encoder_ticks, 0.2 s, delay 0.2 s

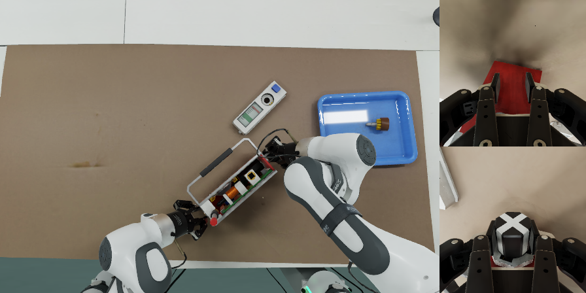R joints 13 6 5 -133 40 143 32, 503 -176 47, 4 44 -90, -70 -63 -34, 39. L joints -23 -12 -35 -154 -94 160 -99, 307 46 43, 15 -59 -79, 75 59 -30, 36. Camera 440 -9 867, 11 1 -99, 1 -100 0
2191,2113,2106,538,2505,3670,2412,39,1786,1916,1651,293,974,3873,923,36

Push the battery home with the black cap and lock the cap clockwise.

2226,2206,2081,717,2271,3436,2690,0,1787,1918,1651,308,975,3871,925,36
